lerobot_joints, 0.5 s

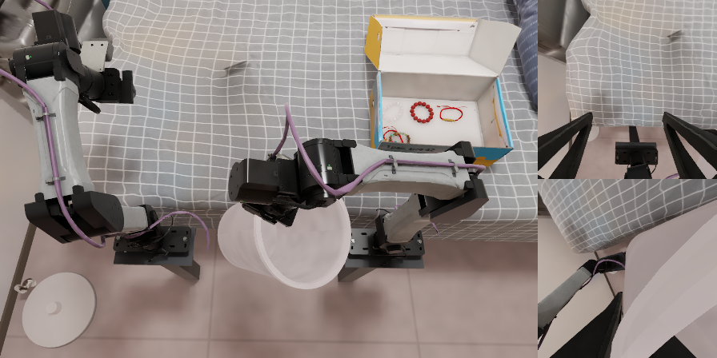R joints 94 89 103 -80 9 113, 6 27 821, 13 41 -90, -33 -84 -43, 10. L joints 14 74 91 -80 6 11, 270 357 827, 46 1 -89, 2 -100 0, 90. Camera -212 -4 1470, 39 1 -92, 1 -100 0
{"right_j1.pos": 93.7, "right_j2.pos": 89.0, "right_j3.pos": 102.6, "right_j4.pos": -79.8, "right_j5.pos": 9.2, "right_j6.pos": 112.6, "right_grip.pos": 12, "left_j1.pos": 13.8, "left_j2.pos": 73.9, "left_j3.pos": 90.7, "left_j4.pos": -80.1, "left_j5.pos": 5.9, "left_j6.pos": 11.2, "left_grip.pos": 100}

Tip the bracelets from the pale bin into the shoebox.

{"right_j1.pos": 93.7, "right_j2.pos": 90.0, "right_j3.pos": 102.8, "right_j4.pos": -84.0, "right_j5.pos": 4.4, "right_j6.pos": 114.1, "right_grip.pos": 0, "left_j1.pos": 13.8, "left_j2.pos": 73.9, "left_j3.pos": 90.7, "left_j4.pos": -80.1, "left_j5.pos": 5.9, "left_j6.pos": 11.2, "left_grip.pos": 100}
